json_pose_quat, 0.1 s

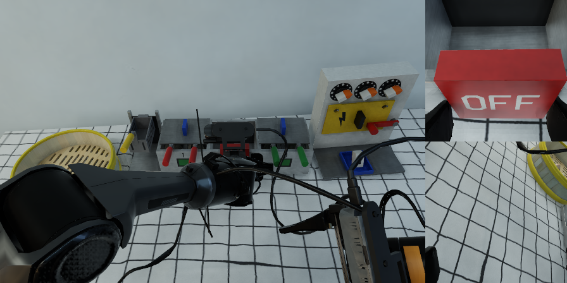R 179 -67 155, 22 87 -44, 81 10 58, 85. L 446 -7 57, 74 -5 -67, -6 -100 1, 62. Camera 5 20 564, 71 3 -70, -1 -100 -5
{"right": {"position": [0.179, -0.067, 0.155], "rotation": [0.160, -0.445, -0.724, -0.502], "gripper": 0.085}, "left": {"position": [0.446, -0.007, 0.057], "rotation": [0.015, 0.915, -0.024, 0.403], "gripper": 0.062}}

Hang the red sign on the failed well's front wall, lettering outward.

{"right": {"position": [0.180, -0.067, 0.156], "gripper": 0.086}, "left": {"position": [0.445, -0.006, 0.053], "rotation": [0.013, 0.917, -0.022, 0.399], "gripper": 0.051}}
